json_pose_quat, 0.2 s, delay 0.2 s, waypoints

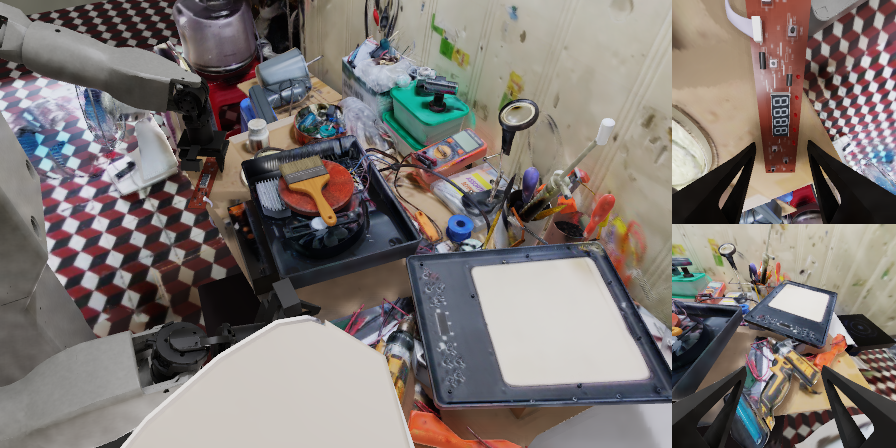R 439 -269 189, 93 -4 -37, -3 -100 4, 89. L 421 370 12, -1 1 -100, -86 50 1, 61. Camera 290 -608 835, 30 60 -74, 90 -44 0
{"right": {"position": [0.439, -0.269, 0.189], "rotation": [0.026, 0.829, 0.002, 0.559], "gripper": 0.089}, "left": {"position": [0.421, 0.370, 0.012], "rotation": [0.000, -0.498, 0.867, 0.008], "gripper": 0.061}}

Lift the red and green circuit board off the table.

{"left": {"rotation": [0.003, -0.499, 0.867, 0.000], "gripper": 0.063}}
